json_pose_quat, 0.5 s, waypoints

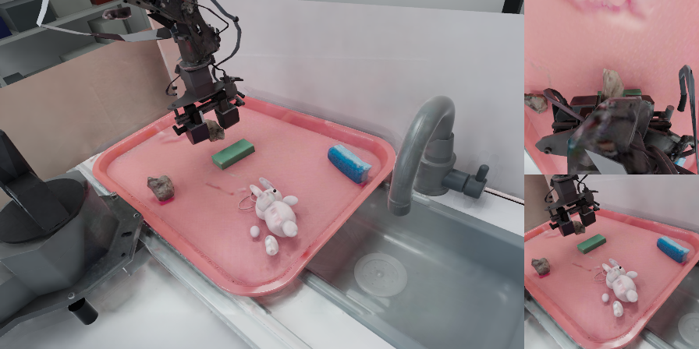R 240 21 60, 2 0 -100, 98 -21 1, 23. Camera 4 -359 316, 49 60 -64, 68 -72 -16
{"arm": {"position": [0.240, 0.021, 0.060], "rotation": [0.004, 0.778, 0.628, 0.007], "gripper": 0.023}}

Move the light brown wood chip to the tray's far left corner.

{"arm": {"position": [0.281, 0.083, 0.051], "rotation": [0.001, 0.863, 0.505, 0.007], "gripper": 0.000}}
